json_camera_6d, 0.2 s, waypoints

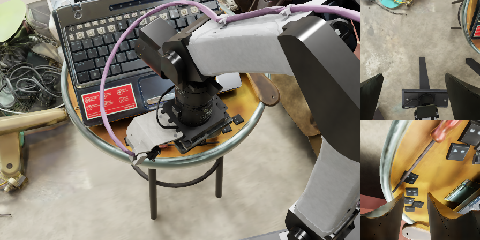R 49 13 794, 0 50 87, -58 -71 40, 31. L -361 -84 503, -13 4 99, 97 -22 13, 87. Camera 713, 0 -50 -87
{"right": {"position": [0.049, 0.013, 0.794], "rotation": [-0.816, 0.500, -0.291, -0.579, -0.709, 0.404], "gripper": 0.031}, "left": {"position": [-0.361, -0.084, 0.503], "rotation": [-0.224, -0.975, 0.010, 0.966, -0.221, 0.133], "gripper": 0.087}}

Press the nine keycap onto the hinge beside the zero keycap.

{"right": {"position": [0.051, 0.020, 0.799], "rotation": [-0.816, 0.501, -0.289, -0.578, -0.692, 0.432], "gripper": 0.032}, "left": {"position": [-0.361, -0.085, 0.503], "rotation": [-0.224, -0.975, 0.009, 0.966, -0.221, 0.133], "gripper": 0.087}}
